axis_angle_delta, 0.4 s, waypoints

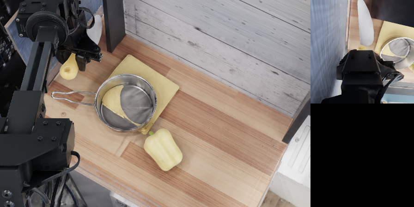R 349 210 72, -1 -1 -100, 16 -99 1, 22. Camera 72 -106 778, 36 21 -91, 52 -86 0

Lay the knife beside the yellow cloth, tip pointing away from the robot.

position: 0.5 0.3 -5.3; rotation: 0.32 -0.52 0.79 0.9; gripper: 0.0
